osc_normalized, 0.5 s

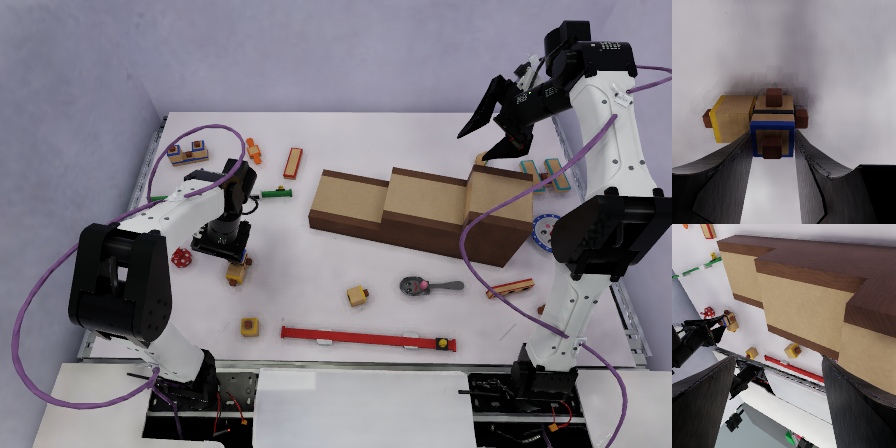R 418 -222 247, 30 52 -80, -28 -76 -59, 69. L 277 272 48, 5 33 -94, 99 -16 -1, 31. Camera -110 32 836, 51 2 -86, 1 -100 -2

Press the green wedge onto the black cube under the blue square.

[0.183, -0.213, -0.258, -0.237, -0.179, 0.215, -0.71, 0.000, 0.000, 0.000, 0.000, 0.000, 0.000, 1.00]
